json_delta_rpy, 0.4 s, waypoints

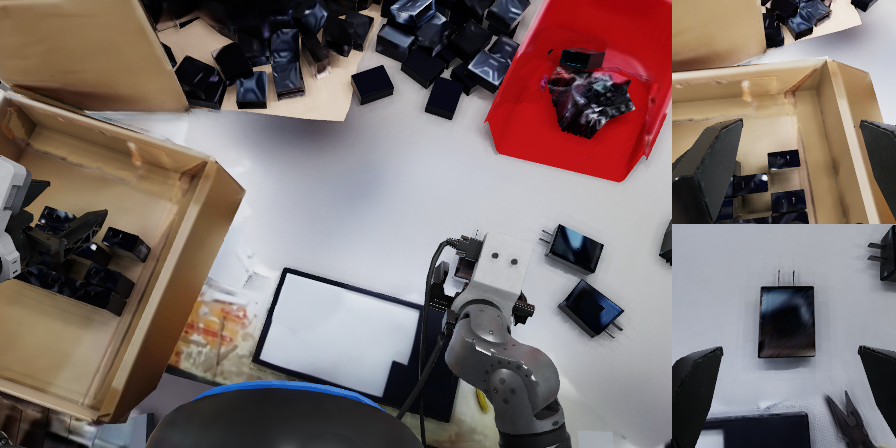R 270 -173 63, 63 -17 -76, -28 -96 -2, 77. L 292 266 214, 71 -33 -62, -41 -91 3, 68. Camera 91 -8 753, 33 1 -94, 4 -100 0

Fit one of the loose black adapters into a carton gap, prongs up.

{"right": {"position": {"x": 28.0, "y": -8.2, "z": -47.5}, "rotation": {"roll": 0.0, "pitch": 0.5, "yaw": -0.5}, "grip": 0.88}, "left": {"position": {"x": -32.7, "y": -30.6, "z": 29.8}, "rotation": {"roll": 17.8, "pitch": -0.7, "yaw": -17.6}, "grip": 0.44}}
